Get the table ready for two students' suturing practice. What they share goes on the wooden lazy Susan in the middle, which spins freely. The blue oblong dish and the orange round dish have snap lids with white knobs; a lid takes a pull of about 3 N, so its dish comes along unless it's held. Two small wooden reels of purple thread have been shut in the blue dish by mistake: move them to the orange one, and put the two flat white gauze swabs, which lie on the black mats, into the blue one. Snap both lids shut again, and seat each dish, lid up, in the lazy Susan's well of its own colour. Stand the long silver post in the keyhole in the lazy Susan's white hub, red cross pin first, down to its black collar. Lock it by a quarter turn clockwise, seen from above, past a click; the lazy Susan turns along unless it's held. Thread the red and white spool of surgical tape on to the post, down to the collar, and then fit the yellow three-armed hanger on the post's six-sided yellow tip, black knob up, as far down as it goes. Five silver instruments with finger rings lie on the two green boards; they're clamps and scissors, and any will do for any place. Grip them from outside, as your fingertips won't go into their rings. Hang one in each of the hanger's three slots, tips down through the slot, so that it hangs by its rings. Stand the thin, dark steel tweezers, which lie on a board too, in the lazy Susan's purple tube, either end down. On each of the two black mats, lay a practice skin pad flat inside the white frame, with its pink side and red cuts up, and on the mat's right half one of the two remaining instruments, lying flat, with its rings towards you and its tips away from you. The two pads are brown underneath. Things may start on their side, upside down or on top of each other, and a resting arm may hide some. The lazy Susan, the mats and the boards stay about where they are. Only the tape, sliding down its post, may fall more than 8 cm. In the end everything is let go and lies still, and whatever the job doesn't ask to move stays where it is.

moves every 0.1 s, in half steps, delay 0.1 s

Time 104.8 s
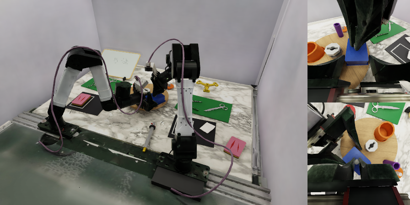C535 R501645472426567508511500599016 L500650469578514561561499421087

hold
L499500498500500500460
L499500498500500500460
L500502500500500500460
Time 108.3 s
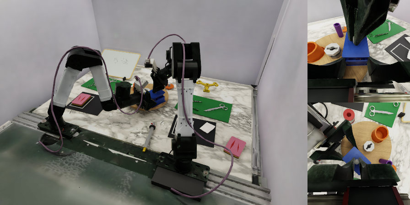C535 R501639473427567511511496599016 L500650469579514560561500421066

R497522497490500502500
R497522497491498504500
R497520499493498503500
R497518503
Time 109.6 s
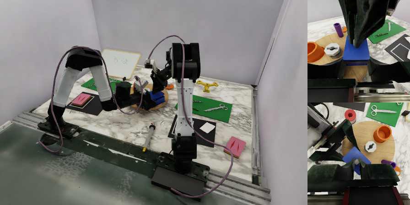C535 R500641472425566508511501599016 L500650469579514560561500421066

R501500502502500499490 L500500500500500500522
L500500500500500500522
L500500500500500500518
hold
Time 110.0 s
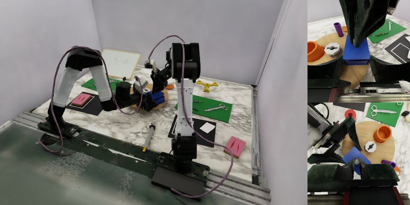C535 R500641472425566508511500599016 L500651469578514560561500421087

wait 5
L496494495
L488492492500496500500
L475490482499496503500
L465484473498496505500
R502490490497502499490 L448482459495498509500
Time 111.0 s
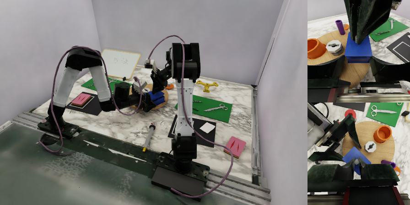C535 R500641472425566508511500599016 L497652469577516562563501422087

R504482483493502499490 L436484451493500514500
R504480483493502499490 L450488462493500509500
R502466484495502498490 L446486468491500510500
R499450487 L437486474489500511500
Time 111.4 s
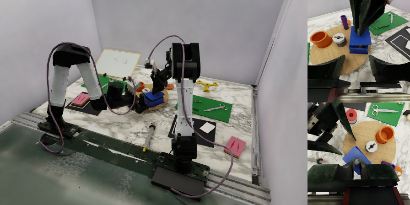C535 R500641471426566507511502599016 L489650463576522562563503422087

R496438491 L425488471486500512500
R490424491506500498490 L421474477485500511500
R483420485507500497490 L421474481481500512500
R476418478509500496490 L411482485479502517500
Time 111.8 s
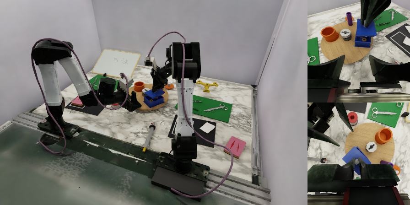C535 R500636470426566507511502599016 L478645461574527561563501423087

R476434480506500498490 L430498488482502518500
R468448470508498499490 L428502493481502521500
R460464462508498499490 L427506491477504527500
R449474450508496499490 L415492494476504530500
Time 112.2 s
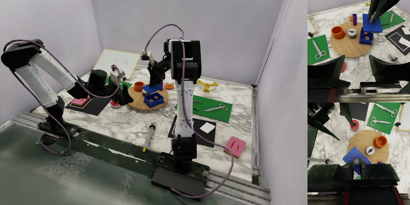C535 R496628467426566509509498600016 L468638461573532560564499423087

R455480460508496499490 L434488493479504522500
R457492464509496501490 L443482498478502524500
R459508465509498501490 L444482506477500527500
R453524455507496501490 L434468519475496528500
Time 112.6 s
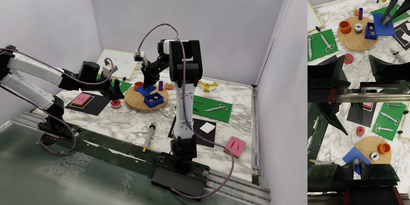C535 R489626460425566507505495600016 L457634462569543559566498425087

R456516462509496501490 L443466513478498520500
R456518468512496502490 L461458521482498514500
R460528471512498502490 L475458528484498513500
R459544463509496501490 L482448544486494512500
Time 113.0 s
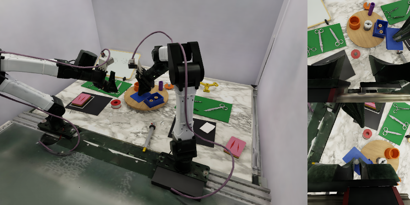C535 R482631451424565504501495600016 L448628468560553560572497430087

R462536470507498501490 L491446541490494508500
R468540474506498500490 L500456532493498505500
R475544476504498500490 L505468522493502505500
R477556466502498499490 L506462526496502502500
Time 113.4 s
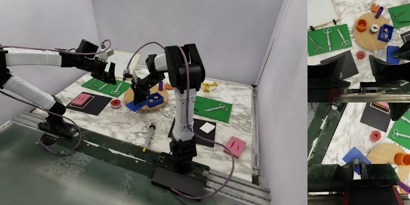C535 R477639444424566501497495600016 L446623476553559561576497436087

R480548472 L511460526
R484548478499500498490 L511466515501502497500
R489542489502500499490 L510476502
R492542492499500498490 L508480499
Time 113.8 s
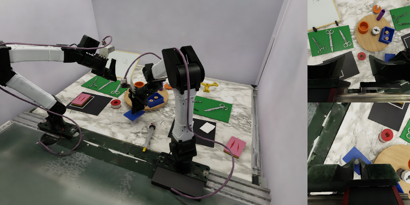C535 R475647437425566497494498600016 L446620479552560561578497437087

R495546493 L509478501502504495500
R496546495 L512478502502504495500
R497544499 L512476502502504495500
R499540498 L512478502502504495500
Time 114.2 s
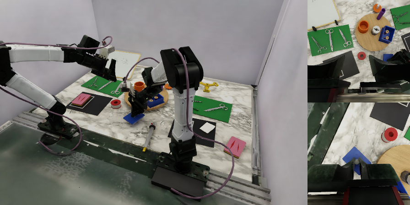C535 R474652436425566496493498600016 L446620479552561560577497437087

R498530501 L509482501
R499528498 L504494498
R500528496497502497490
R500528496496502495490
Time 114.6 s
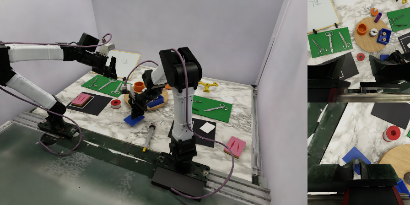C535 R474654436425566497493498600016 L447618479554559560576496436087

R500528494494502496490
R500526494494502496490
R500516496
R499510498497502499490
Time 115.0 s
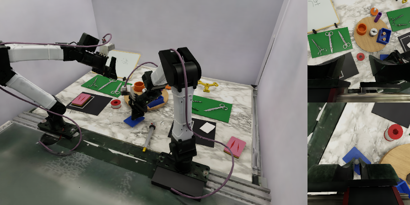C535 R474656436425566496494499600016 L447618479554559560576496435087

R499508498
R499508498
R499510498497502499514
R499508498497502499514
R499510498497502499513
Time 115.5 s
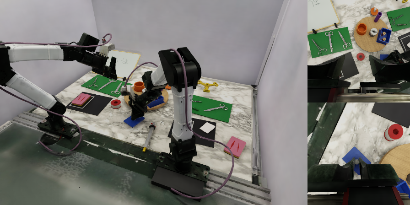C535 R474656436425566496494499600022 L447618479554559560576496435087

R501510497
R500510496
R500510496
R500508496
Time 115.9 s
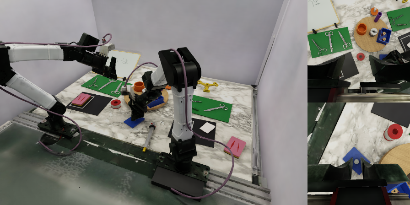C535 R474656436425566497494499600029 L447618479554559560576496435087

R501504497
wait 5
R507494495499498498500 L513504499497500503500
R513490490497496499500 L523508497494500507500
R521484489495498498500 L550516494490504513460
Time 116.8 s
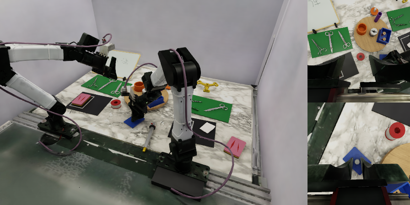C535 R474657435426567496495500600029 L448618479554560560576496435087

R527476493 L573524489489508515460
R524470496498500501500 L571524488488508514469
R532462504500506500500 L571528488488508514500
R534454508502512499500 L569528489489508515500
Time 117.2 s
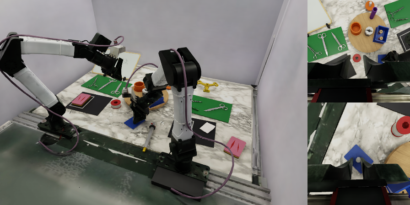C535 R477658433427568492494505600029 L458621478553567553572498430046

R539450510501516497500 L581530486487510516500
R532456508501514497500 L564528486488508514500
R538464502496520495540 L560534484488506514500
R542468496493526494540 L560536482486508514500
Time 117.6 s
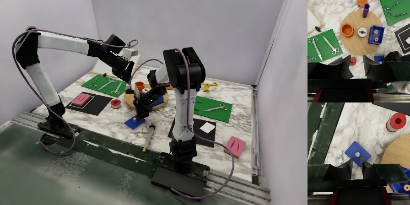C535 R481653433428569497500505600034 L470625477551573546567500426046

R551466492492532492533 L578540478485512517500
R546470490493528494506 L563538480486510514500
R544474486492530492500 L561542479486510514500
R544480482491532493500 L560542477486510514500
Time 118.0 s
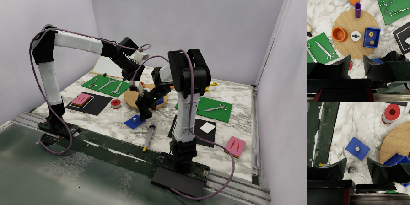C535 R487650433430571504512506599072 L481630476548579539563501422046

R551482477490536491500 L576542479486512514500
R543480484492530492500 L562540478488510514500
R544480486492532492500 L556546479488510514500
R547484483491534493500 L557546481488510514500
